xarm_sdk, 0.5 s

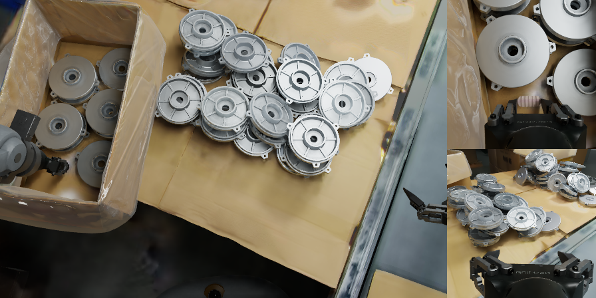R 301 -467 168, 77 30 -57, 37 -93 0, 102. L 464 326 12, 16 -8 -98, -45 -90 0, 43. Camera 132 -30 1140, 27 -3 -96, -12 -99 0
right.set_servo_cartesian([301.4, -466.6, 167.7, 179.7, -55.5, 21.9])
right.set_gripper_position(850)
left.set_servo_cartesian([464.4, 326.3, 11.9, 179.8, -10.3, -26.4])
left.set_gripper_position(355)

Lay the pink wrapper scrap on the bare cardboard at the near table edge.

left.set_servo_cartesian([463.0, 328.6, 24.2, 179.9, -9.8, -26.5])
left.set_gripper_position(316)
